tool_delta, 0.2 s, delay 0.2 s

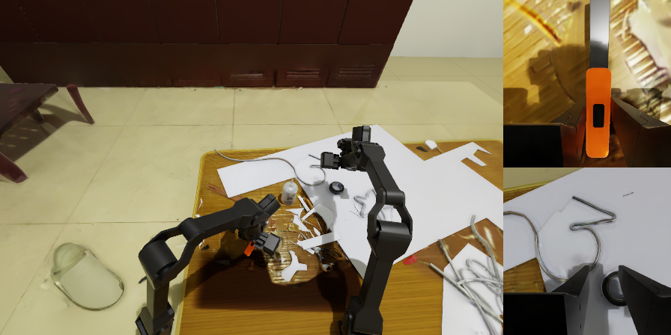R 357 660 632, -3 81 59, 100 7 -4, 26. L 13 776 361, 7 99 13, 86 1 -51, 18. Camera 817, 1 73 68, 100 -1 0

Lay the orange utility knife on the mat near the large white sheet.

R500500500500500500499 L501501523500501500491
